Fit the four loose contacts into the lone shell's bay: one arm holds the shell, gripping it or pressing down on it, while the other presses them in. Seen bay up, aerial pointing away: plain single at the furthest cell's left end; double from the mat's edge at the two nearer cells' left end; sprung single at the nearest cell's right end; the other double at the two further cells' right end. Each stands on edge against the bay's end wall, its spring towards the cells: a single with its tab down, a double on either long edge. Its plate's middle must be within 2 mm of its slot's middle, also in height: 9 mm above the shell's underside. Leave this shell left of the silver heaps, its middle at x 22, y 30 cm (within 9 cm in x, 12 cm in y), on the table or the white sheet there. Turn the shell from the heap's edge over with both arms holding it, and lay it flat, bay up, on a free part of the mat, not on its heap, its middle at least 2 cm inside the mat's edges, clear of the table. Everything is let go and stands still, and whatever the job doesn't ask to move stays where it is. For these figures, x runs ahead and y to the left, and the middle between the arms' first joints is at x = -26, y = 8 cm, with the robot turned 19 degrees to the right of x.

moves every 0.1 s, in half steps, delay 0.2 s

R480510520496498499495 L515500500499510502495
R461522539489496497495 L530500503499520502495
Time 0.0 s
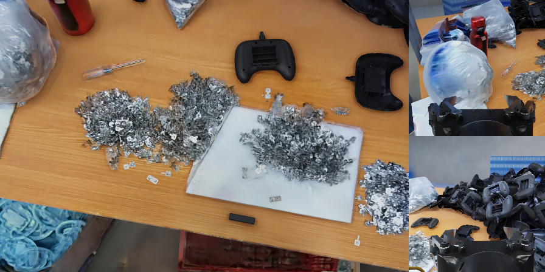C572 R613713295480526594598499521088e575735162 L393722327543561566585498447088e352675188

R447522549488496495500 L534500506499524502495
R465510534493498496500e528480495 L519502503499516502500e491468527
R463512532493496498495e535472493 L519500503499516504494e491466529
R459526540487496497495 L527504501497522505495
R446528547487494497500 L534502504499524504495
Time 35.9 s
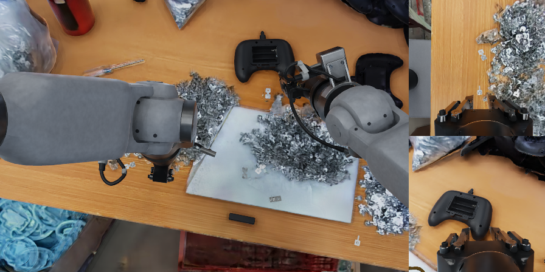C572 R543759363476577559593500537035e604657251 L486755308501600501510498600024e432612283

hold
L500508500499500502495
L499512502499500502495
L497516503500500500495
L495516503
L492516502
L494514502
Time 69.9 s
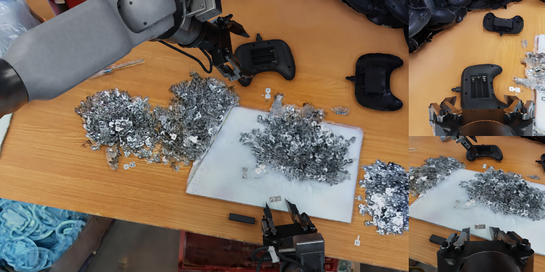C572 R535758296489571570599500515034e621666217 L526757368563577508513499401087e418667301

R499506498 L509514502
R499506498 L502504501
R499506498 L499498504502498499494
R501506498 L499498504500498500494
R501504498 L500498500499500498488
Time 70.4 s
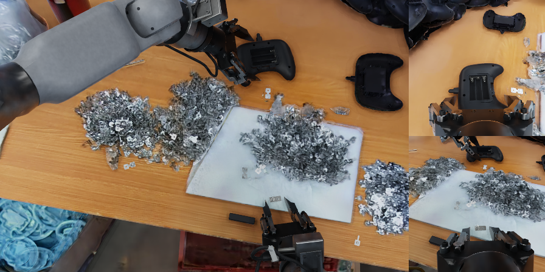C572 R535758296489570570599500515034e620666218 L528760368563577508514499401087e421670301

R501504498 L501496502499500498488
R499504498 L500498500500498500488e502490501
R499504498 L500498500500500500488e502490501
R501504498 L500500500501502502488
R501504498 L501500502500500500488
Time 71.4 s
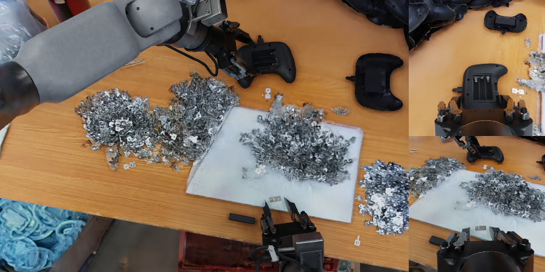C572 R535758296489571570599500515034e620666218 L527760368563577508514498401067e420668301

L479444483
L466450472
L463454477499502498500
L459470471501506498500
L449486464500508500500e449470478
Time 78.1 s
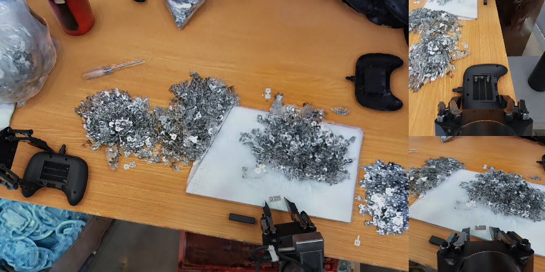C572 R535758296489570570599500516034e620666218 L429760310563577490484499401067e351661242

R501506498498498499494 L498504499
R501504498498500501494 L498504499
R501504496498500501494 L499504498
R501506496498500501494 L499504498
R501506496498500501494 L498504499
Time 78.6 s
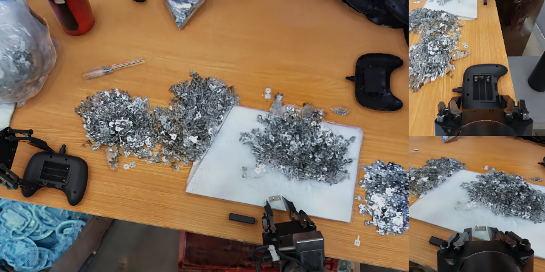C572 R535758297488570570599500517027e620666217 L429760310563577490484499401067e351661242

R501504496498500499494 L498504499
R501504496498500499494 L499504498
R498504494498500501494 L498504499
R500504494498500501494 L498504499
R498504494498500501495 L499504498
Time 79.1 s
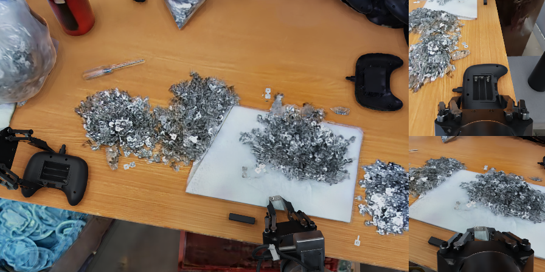C572 R535758297488570570599500517020e620666217 L429760310563577490484499401067e351661242

R499504496498500501495 L498504499
R501504496498500501507 L498504499
R501504496
R499504496
R499504496 L499504498
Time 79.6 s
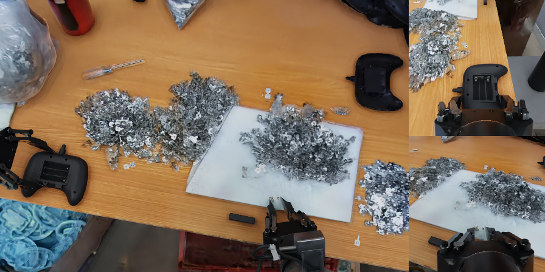C572 R535758297488570570599500516019e621666217 L429760310563577490484499401067e351661242

R499504496 L499504498
R499504496 L498504499
R501504496 L498504499
R501504496
R499504496
R499504496
R499504496
R499504496
R499504496
R486476502499498498500
R471450508499496498500
R460448514502478499500 L498504499
R464458520506464498500
R478472520506464498500
R474476521506464498500e507498463
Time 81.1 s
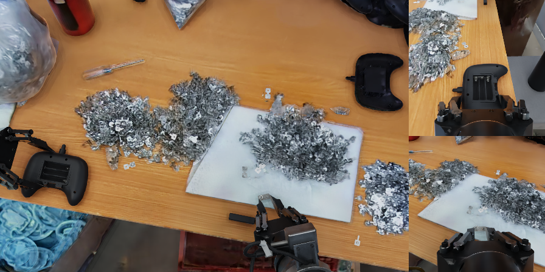C572 R529753297481572567596500528019e620664217 L429760310563577490484499401067e351661242

R475478523505464497500e505500478
R473478522505464497500
R475478523505464497500
R475476523507464496500
R475476525507464496500
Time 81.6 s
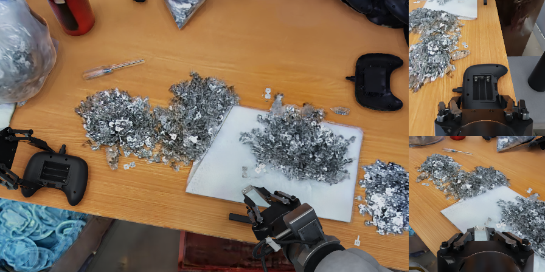C572 R521750299460572557580498560019e622662211 L429760310563577490484499401067e351661242

R473478524505462497500
R474476525505462497500
R474476525505464497500
R487482520534446479500
R498488515560428462500
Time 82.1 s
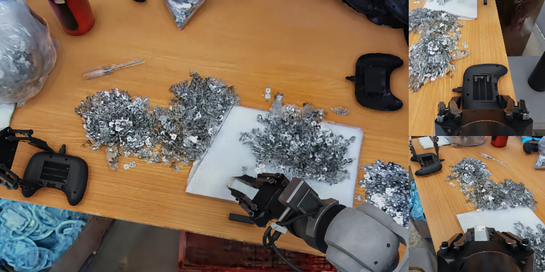C572 R513746302444572541554495584019e620658217 L429760310563577490484499401067e351661242

R499494502563424457500e500498500
R497490503566422458500e501504498
R497492503564422459500
R498496501563424457500
R499492502566422458500
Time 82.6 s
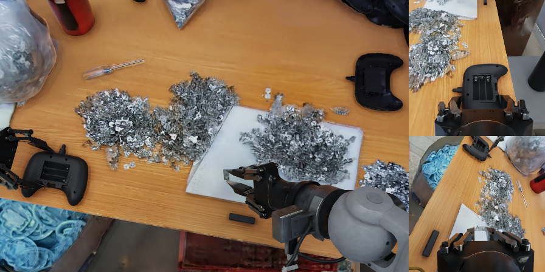C572 R512745304442571540482441579019e619656220 L429760310563577490484499401067e351661242

R496492499564422459500e501504498
R496492501563422457500e503510497
R494492502564422459500
R496494501564422459500
R496494499564422459500
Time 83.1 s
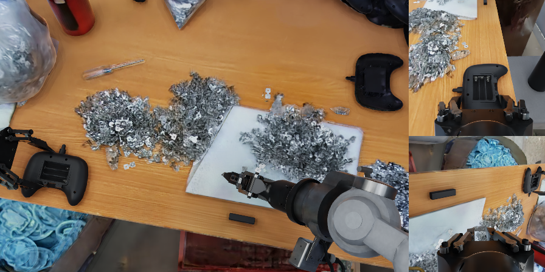C572 R512745304442571540422437500019e619655221 L429760310563577490484499401067e351661242

R496492499564422459500
R498494499563424457500e501506498
R467496498535452476500e494508524
R433496497507480496500
R423498499502486499500
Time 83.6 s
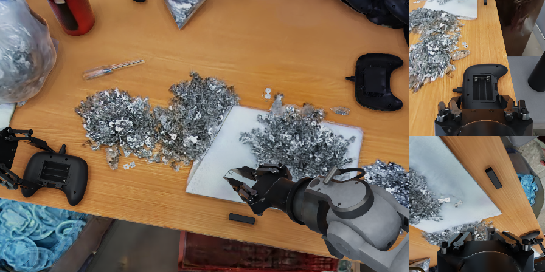C572 R511745305442571540435490424019e618654222 L429760310563577490484499401067e351661242

R455496503502490499500
R455496503502490499500
R437498504502490499500
R424496501502486501500e469514562
R455496501502492501500e484514533
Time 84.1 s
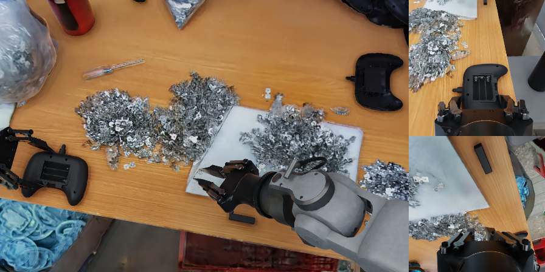C572 R497746305438571535444492417019e613654236 L429760310563577490484499401067e351661242

R455498503500492500500
R436498502500488500500
R424496503502486499500
R455496501502492499500
R455496501502492499500e477514531
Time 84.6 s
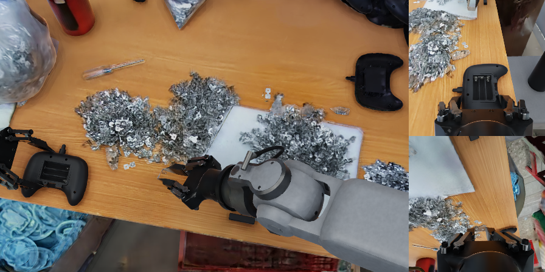C572 R481746305435570529452492412019e605655249 L429760310563577490484499401067e351661242

R439498503502490499500e465518542
R424496503502486501500
R455496503502492499500
R455498503500492500500
R439498503500490500500
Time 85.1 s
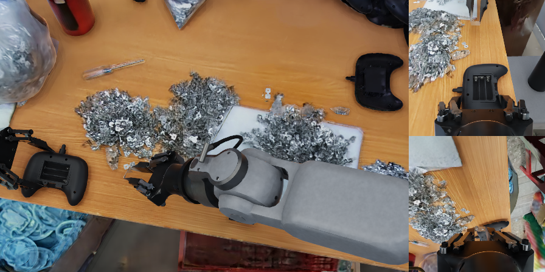C572 R467746305433570524460492409019e595658261 L429760310563577490484499401067e351661242

R426496503502488499500
R455496501502492499500
R455498501500492500500e469514523
R441498503500488500500e454518530
R424496501502486501500
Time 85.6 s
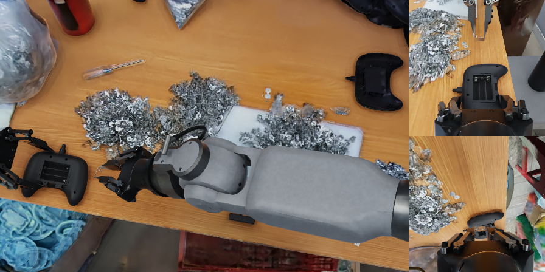C572 R453747306431570519467493406019e585659269 L429760310563577490484499401067e351661242

R456496505502492499500
R457498503502492499500
R448498505502490499500
R442496501500490500500
R458496505500494500500
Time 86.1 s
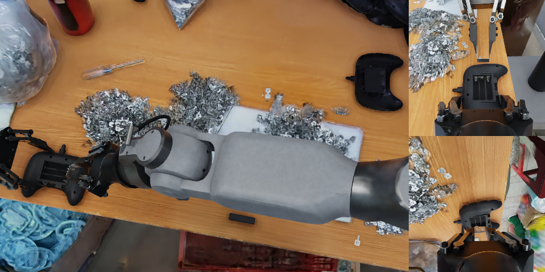C572 R439747306430570513475493403019e574662276 L429760310563577490484499401067e351661242

R472496503502496501500
R482506501502496499500
R485512500
R487512499500496500500e493524504
R489510499e496526501
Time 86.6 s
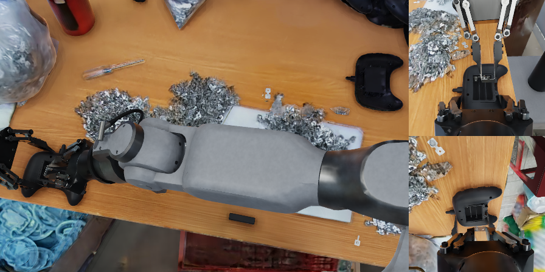C572 R430748306430570510480493402019e566664279 L429760310563577490484499401067e351661242

R489508499
R489506499
R490508501
R492506502502498499500
R496502501
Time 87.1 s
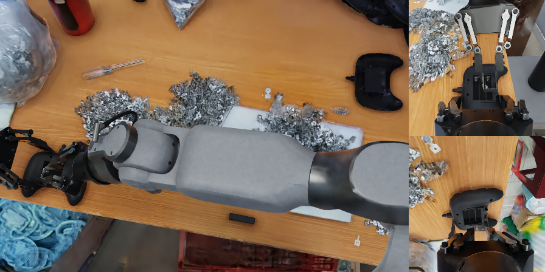C572 R428752306429570509481493402019e564668280 L429760310563577490484499401067e351661242

Re504508499
R499496498e504508499
R499496496
R499496498
hold
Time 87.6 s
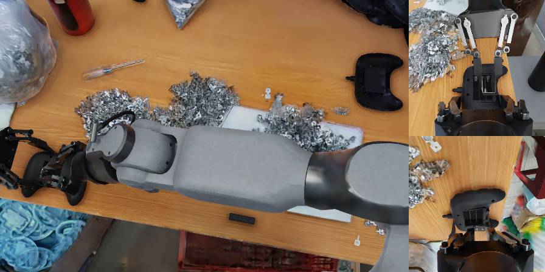C572 R427753307429570509481493402019e563669280 L429760310563577490484499401067e351661242

hold
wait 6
R499510502496500493500
R498520507495502487500
R495516512496502486500
R497514513499502488500
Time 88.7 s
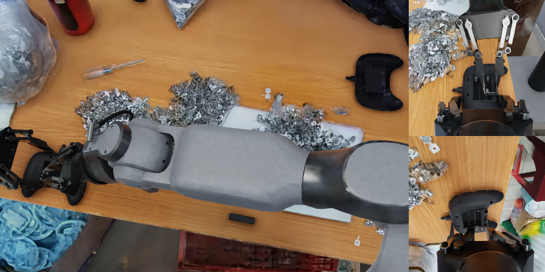C572 R427754306432573507482492402019e561669281 L429760310563577490484499401067e351661242

R499514511500502492500
R502518508498502494500
R504522507498502494500
R504524507498502494500e481490505
R505522505500502494500e485490504
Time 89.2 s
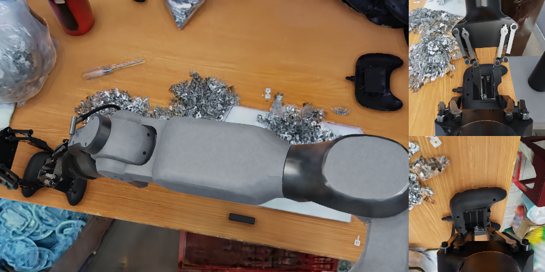C572 R426756307437577506481492402019e556667283 L429760310563577490484499401067e351661242

R507522504 L501504498
R507522504 L501504498
R507520504 L501504496
R509520502 L501502496
R509520502 L501502496
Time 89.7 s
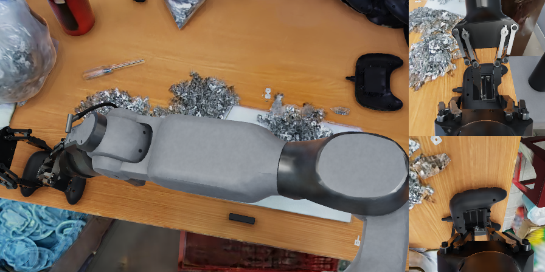C572 R425756308438578506480492402019e554666283 L428760310563577490485499401067e351661242

R509520502 L503502495
R509520502 L503502495
R509520502 L501502496
R509520502 L501502496
R509520502 L503502495
R509520502 L503502495
R509520502 L501502496
R510524506 L501502496
R513528509 L503502495
R512528507 L503502495
R512528507 L503502495
R512526507 L503502495
R512526507 L503502495
R512526505 L503502495
R512526505 L503502495
R512526505 L503502495
R512526505 L503502495
R512526505 L503502495
R512526505 L503502495
R512526505 L503502495
R512526505 L503502495
R512526505 L503502495
R512528507 L503502495
R515528511 L503502495
R515528509 L503502495
R515528509 L503502495
R515528509 L503502495
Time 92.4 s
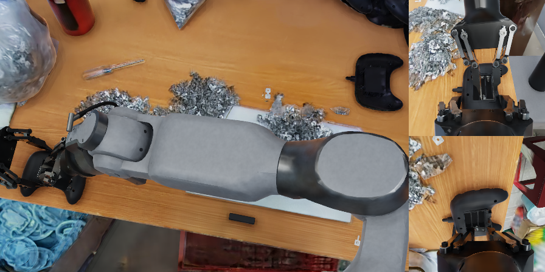C572 R425756308437578505481491402019e554666283 L428760310563577490485499401067e351661242

R515528509 L503502495
R515528509 L503502495
R515528509 L503502495
R515528509 L503502495
R515528509 L503502495
R515528509 L503502495
R515528509 L503502495
R515528509 L503502495
R515528509 L503502495
R515528509 L503502495
R515530511 L503502495
R518532514 L503502495
R518536512 L503502495
R518540512501504496500 L503502495
R520546511501504496500 L503502495
R520550511500504494500 L503502495
R519546508500502494500 L503502495
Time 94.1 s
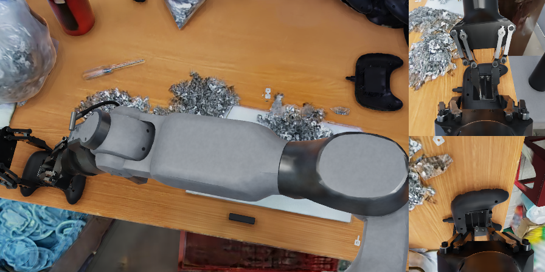C572 R425757308437577505481491402019e554666283 L428760310563577490485500401067e351661242

R500500500500500500500 L501504496
R500500500 L501504496
R498498499 L499502496
L501502496
L501502496
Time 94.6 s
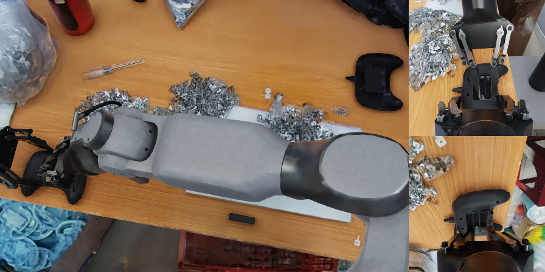C572 R426756308436577505481491402019e555667283 L429760310563577490485500401067e351661242

L499502496
L499502496
R499500502505500511500 L499502496
R501502502510500524500 L499502496
R499502498506500517500
R500504494
Re502510499
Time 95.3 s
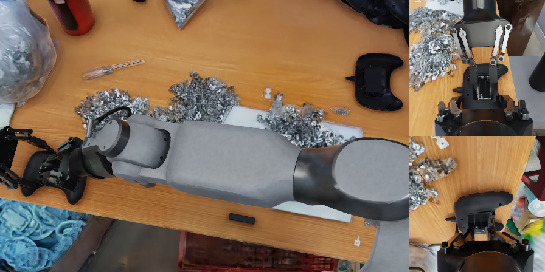C572 R426756309430570508482494402019e559669281 L429760310563577490485500401067e351661242

hold
hold
hold
hold
hold
